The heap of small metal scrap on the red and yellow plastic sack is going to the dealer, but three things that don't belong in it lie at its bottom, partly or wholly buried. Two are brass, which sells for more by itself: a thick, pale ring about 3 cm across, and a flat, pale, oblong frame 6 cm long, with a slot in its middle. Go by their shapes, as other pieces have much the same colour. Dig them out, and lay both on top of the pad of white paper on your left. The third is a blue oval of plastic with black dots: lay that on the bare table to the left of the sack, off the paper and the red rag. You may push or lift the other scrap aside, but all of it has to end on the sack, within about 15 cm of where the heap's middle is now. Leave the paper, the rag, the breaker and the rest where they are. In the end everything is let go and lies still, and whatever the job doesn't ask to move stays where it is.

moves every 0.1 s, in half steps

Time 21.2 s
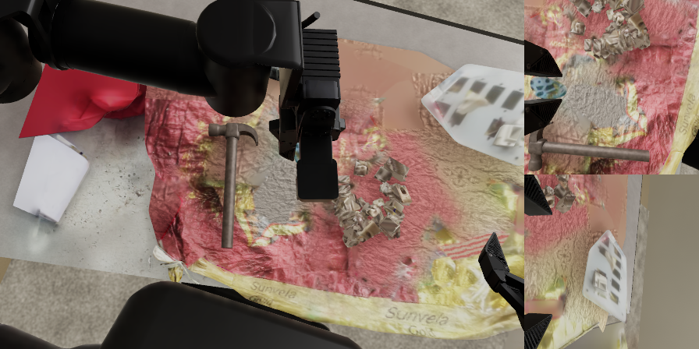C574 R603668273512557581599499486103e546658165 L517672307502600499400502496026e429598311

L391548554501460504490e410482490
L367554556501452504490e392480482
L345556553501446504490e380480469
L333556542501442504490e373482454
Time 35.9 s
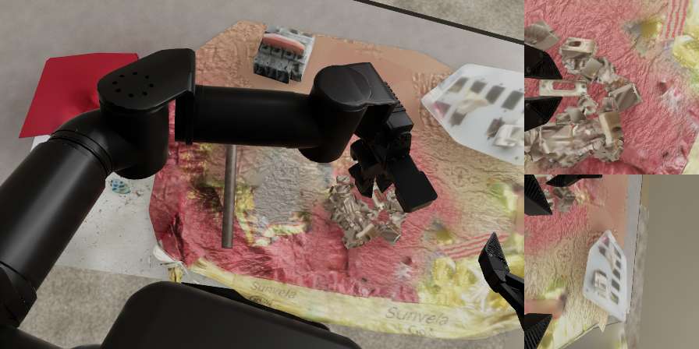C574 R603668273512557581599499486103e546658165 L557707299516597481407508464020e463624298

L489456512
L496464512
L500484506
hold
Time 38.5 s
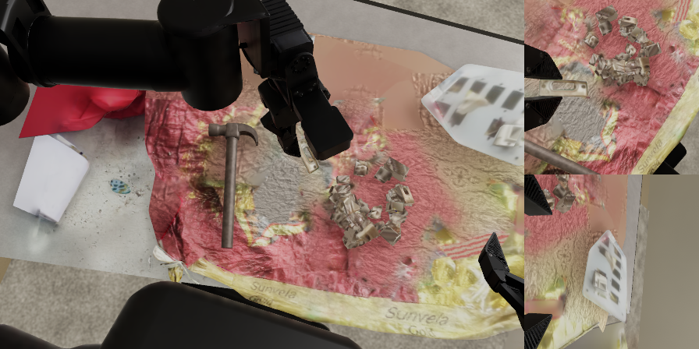C574 R603668273512557581599499486103e546658165 L517671310517597483411508456020e421607308

L398536562503472508490e416482484
L381538566502468506490e405478475
L364540565502466506490e393476464
L344540563503460508490e388474451
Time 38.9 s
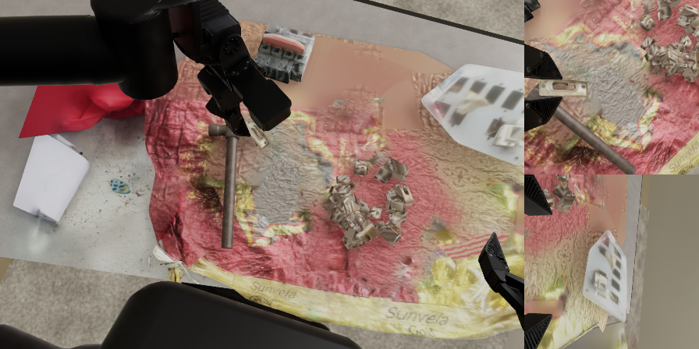C574 R603668273512557581599499486103e546658165 L497678321517598487420506440020e405604304

L334540552502456506490e384472438
L323538539502454506490e383470423
L314534525502452506490e389470409
L313530510501450504490e395470396
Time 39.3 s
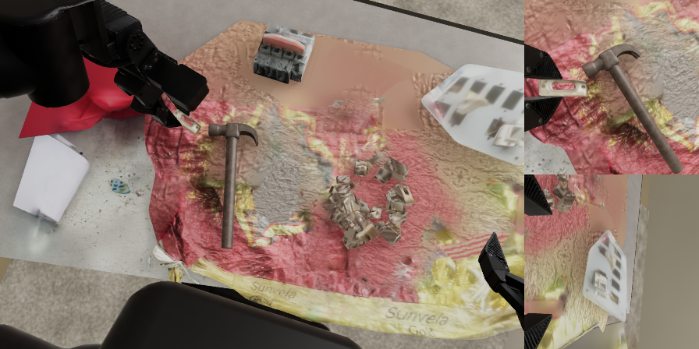C574 R603668273512557581599499486103e546658165 L460686329517598495446505416020e381597287

L316528493501448502490e403472383
L323526476503446501490e415474373
L331526456500446500490e429476366
L345524441499446498490e442482361
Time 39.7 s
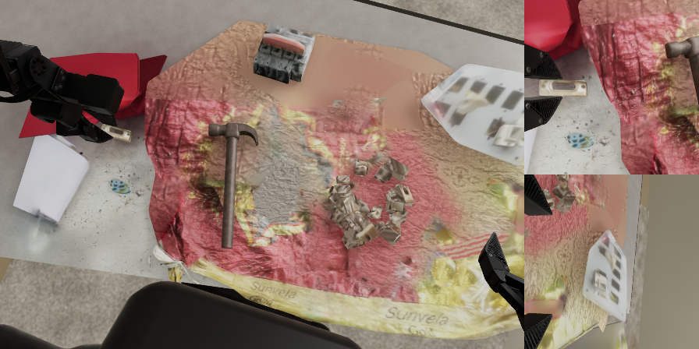C574 R603668273512557581599499486103e546658165 L426692323517598502480506402020e365592263

L364516443503446497490e459486360
L383514434503448497490e473488364
L399516427503450495490e485492370
L416514427503454495490e496494377
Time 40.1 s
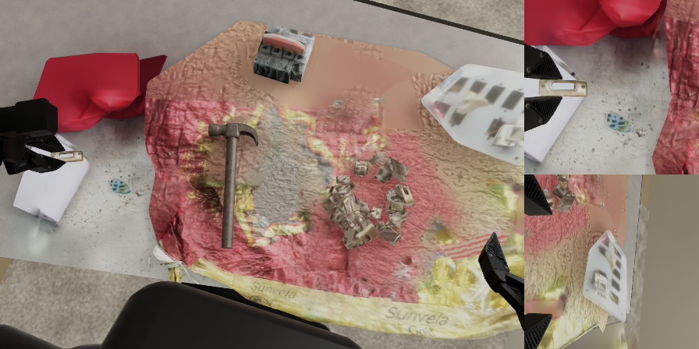C574 R603668273512557581599499486103e546658165 L404695311518598511515508401020e360590237

L430514431503458495490e504496389
L447510438503464495490e512500403
L460510444501468496490e514500417
L473508456501474496490e514502434
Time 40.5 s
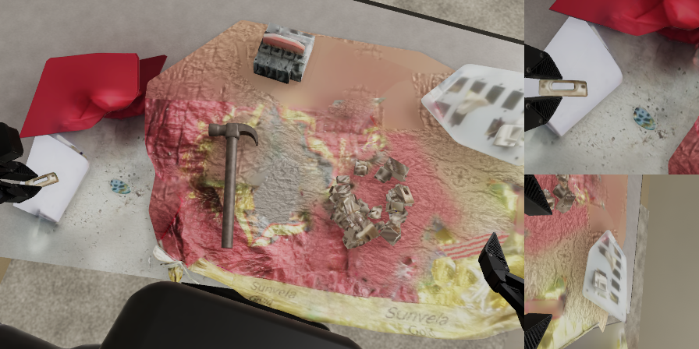C574 R603668273512557581599499486103e546658165 L394697299518597516538509408020e362590220

L483504468501482497490e513502451
L489502480502490499490e509500470
L497502492e504500486
hold
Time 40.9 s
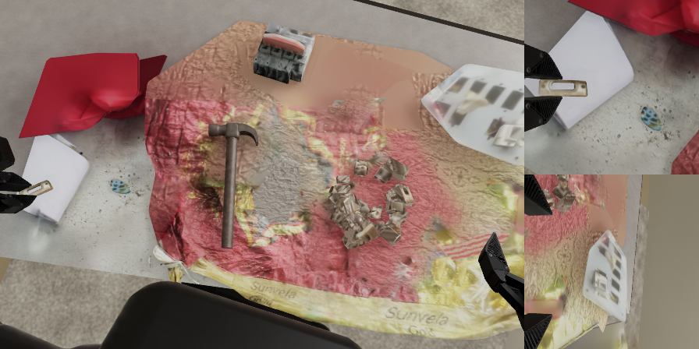C574 R603668273512557581599499486103e546658165 L392698296517597518544509411020e363590214

hold
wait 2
L497510503
L496522506
L496518506
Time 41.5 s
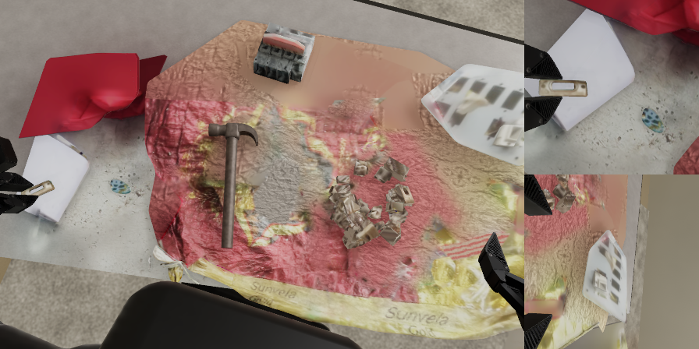C574 R603668273512557581599499486103e546658165 L392700296517597518544509411020e363591215

L496518506
L494524508
L496518506
L497514503
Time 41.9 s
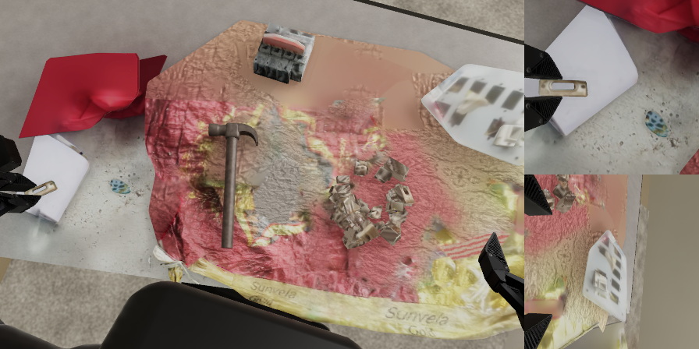C574 R603668273512557581599499486103e546658165 L391703297517597518544509411020e362593218

L499516503
L498516501
L498512501
L496508501500500500516
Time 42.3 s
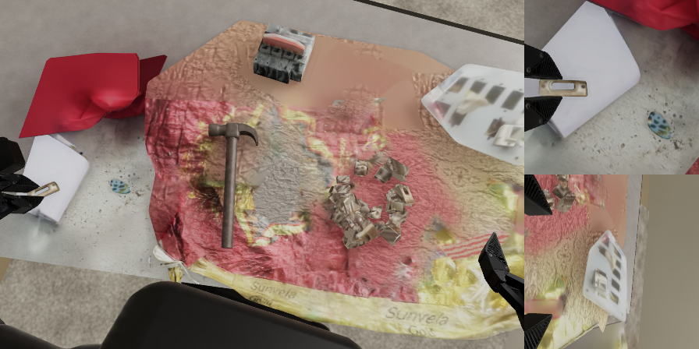C574 R603668273512557581599499486103e546658165 L391706297517597518544509411020e362594219

L498504501500500500516
L499500503500500500513
L499500503500500500506
hold
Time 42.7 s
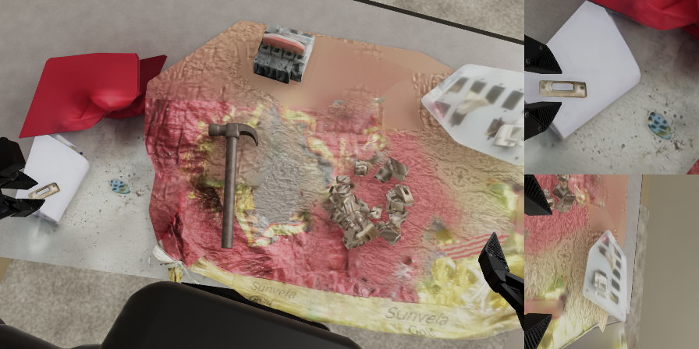C574 R603668273512557581599499486103e546658165 L391706297517597518544509411033e362594218

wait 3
L500474500
L500448500
L520432495502498499540
L541430490500498500540
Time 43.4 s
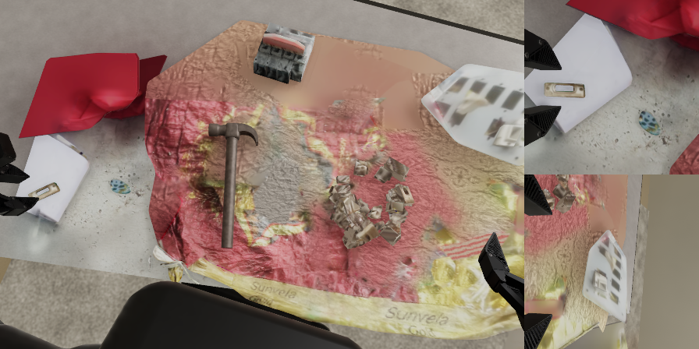C574 R603668273512557581599499486103e546658165 L393696297517597518545509411052e363591215

L555428488500502500535
L554426492502502499517
L554428490502500499506
L552426493
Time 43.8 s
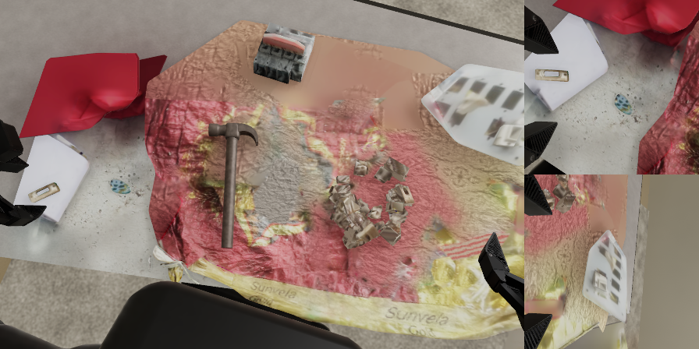C574 R603668273512557581599499486103e546658165 L404682294517597517545508411077e364590212

L556426496
L554424498
L535452503
L513480508504504501500
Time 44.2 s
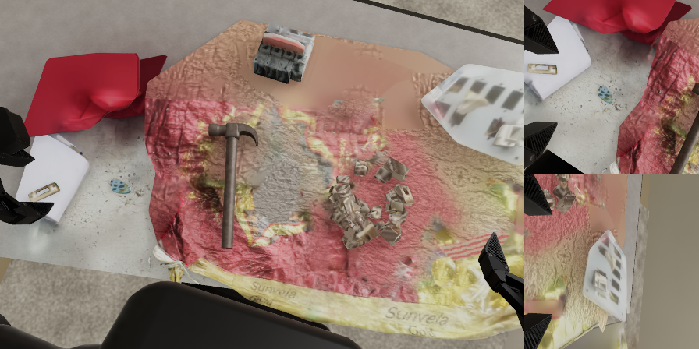C574 R603668273512557581599499486103e546658165 L412671293518597518545509411077e363593214

hold
hold
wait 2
L503500501e499500503
L509502508502502499500e496500514
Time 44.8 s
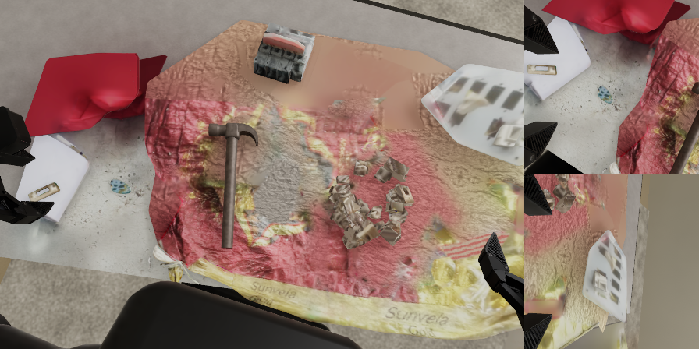C574 R603668273512557581599499486103e546658165 L412671294518597518544509411077e363593215

L517506518501504497500e492498526
L525510525501508496500e489498542
L532512533501510496500e488496557
L544514536500512494500e488496570
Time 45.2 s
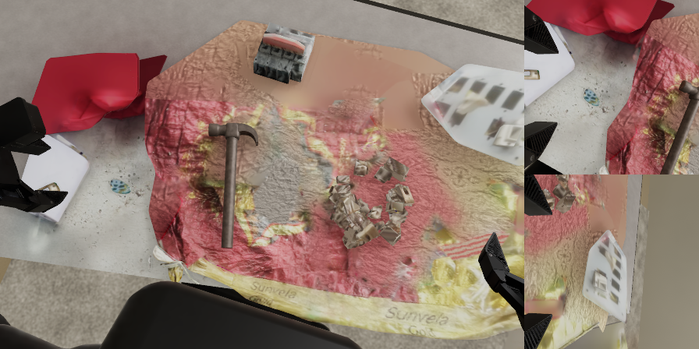C574 R603668273512557581599499486103e546658165 L418673299522596519539509409077e361593224

L555516543501514491500e490496582
L566520545501514489500e494496593
L577522546499514490500e499496608
L588522548499514490500e506498618
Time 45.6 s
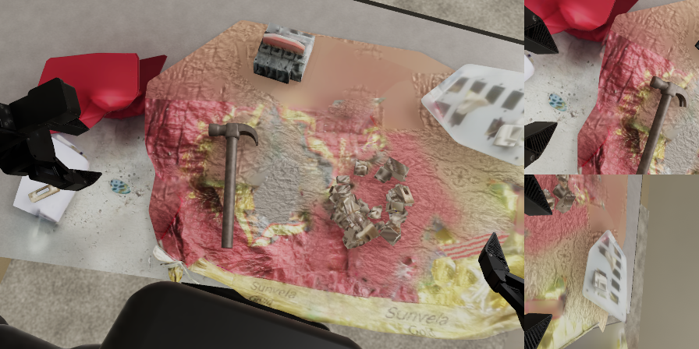C574 R603668273512557581599499486103e546658165 L432676309530594517531507405077e360592242

L601522548498512488500e517500625
L610522543498512488500e528500628
L621522539498510488500e542504629
L630524534496508489500e554508629
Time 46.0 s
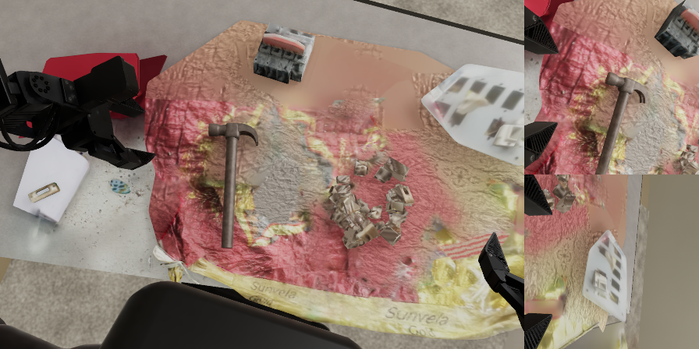C574 R603668273512557581599499486103e546658165 L455680318540590515526504404077e367592267

L638526527496506489500e569510629
L644526519496504489500e582514622
L646528507495502491500e594514616
L649526504494500494500e606518608
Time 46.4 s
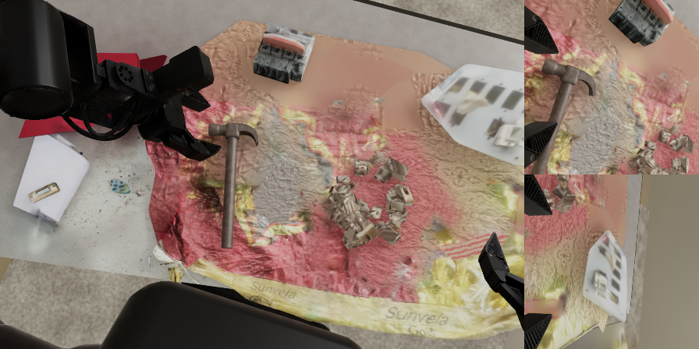C574 R603668273512557581599499486103e546658165 L484685322547587512526500403077e383595290

L651526491494500496500e618520597
L650528481495498497500e623522583
L644530470494496500500e629522568
L637532462492494503500e631524555
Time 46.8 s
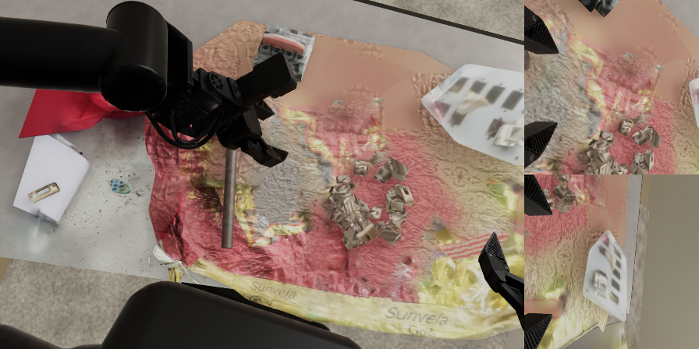C574 R603668273512557581599499486103e546658165 L513689319548587511530495405077e407599305

L630530454492492503500e632524540
L621528446495492504500e627522527
L608528440496494508500e625522515
L598526435497494510500e620520506
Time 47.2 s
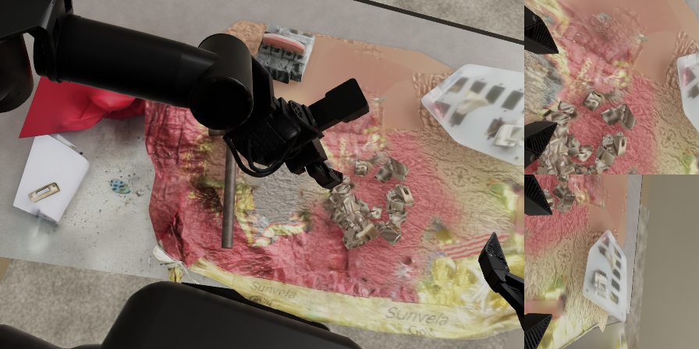C574 R603668273512557581599499486103e546658165 L536694309544589511537494407077e431603310

L588522434497492510500e611518496
L577520434497494510500e600516489
L563516436497494510500e590514484
L552514442499494509500e576510483
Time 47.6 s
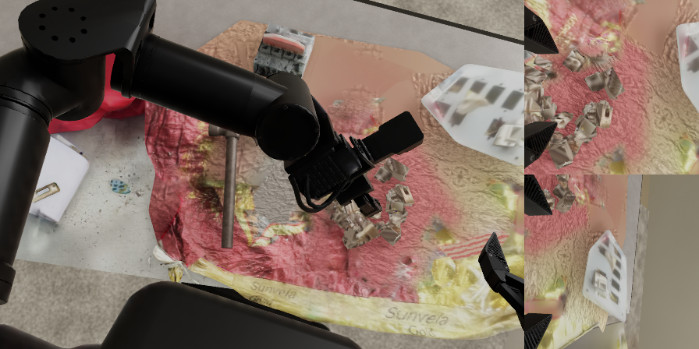C574 R603668273512557581599499486103e546658165 L550697297538592512542494410077e450606309

L542512450500496506500e564508483
L530510458500498506500e549506483
L519508470500498506500e536506488
L513504483e523504492
